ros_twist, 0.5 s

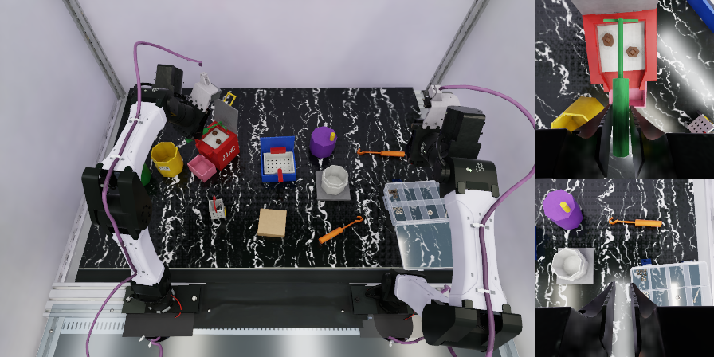R 296 -327 288, 81 0 -58, 1 -100 0, 11. L 431 225 178, 44 -34 -83, -67 -74 -5, 16. Camera -176 11 952, 51 1 -86, 0 -100 -1

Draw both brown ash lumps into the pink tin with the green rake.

right_twist: {linear: {x: 0.000, y: 0.000, z: 0.000}, angular: {x: 0.00, y: 0.00, z: 0.00}}
right_gripper: {position: 0.010}
left_twist: {linear: {x: 0.001, y: 0.000, z: 0.001}, angular: {x: -0.01, y: 0.00, z: 0.00}}
left_gripper: {position: 0.000}
